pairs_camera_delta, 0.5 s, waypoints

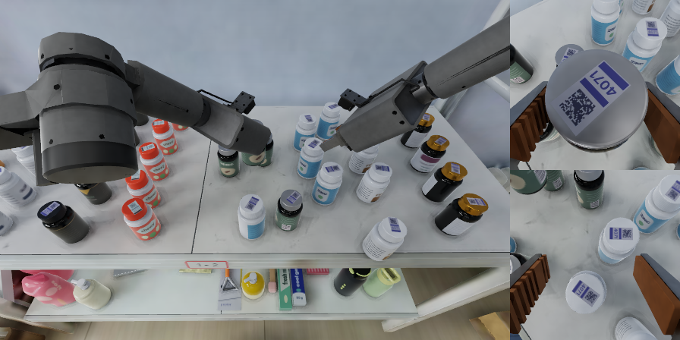R 146 -60 441, -44 27 86, 64 -58 51, 52. L -5 -68 456, 46 6 89, 77 48 -43, 48. Base. Head 0 49. Camera 453, 0 -66 -75

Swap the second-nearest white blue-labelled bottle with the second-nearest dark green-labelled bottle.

R: position x=+4 y=+25 z=+9 rotation rx=+0.5 ry=+0.0 rz=-0.1 grip=+7 | L: position x=+0 y=+0 z=+0 grip=-11 | base forward=+0 left=+0 turn_left=+0.0 | head pan=+0.0 tilt=-0.1
